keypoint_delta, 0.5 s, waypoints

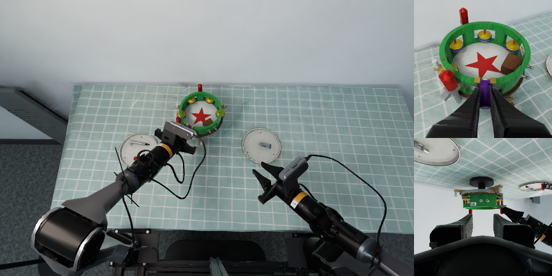R 163 682 183, -58 40 71, -77 0 -63, 29. L -73 718 329, 40 53 74, 88 0 -47, 11. Camera 851, 0 92 39, 100 0 0

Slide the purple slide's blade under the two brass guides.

R500500500503500503496500497 L502501503490500505509500494
